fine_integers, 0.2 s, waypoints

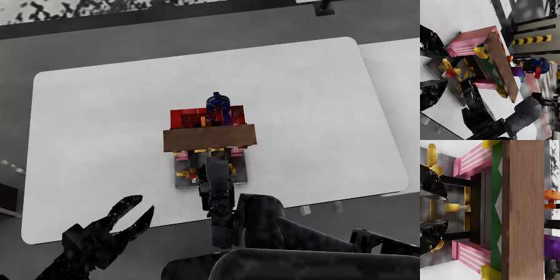R 364 7 95, 70 -6 -71, -9 -100 -1, 29. L 275 193 211, 56 -68 -46, -77 -63 -1, 32. Camera 141 58 925, 35 -7 -93, -19 -98 0
36387,685,9462,28771,-1276,11886,2913,27472,19262,21060,21355,-10164,13009,3153

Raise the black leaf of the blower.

37262,950,8419,28460,-1510,11930,2834,27458,19252,21069,21376,-10143,12995,3246
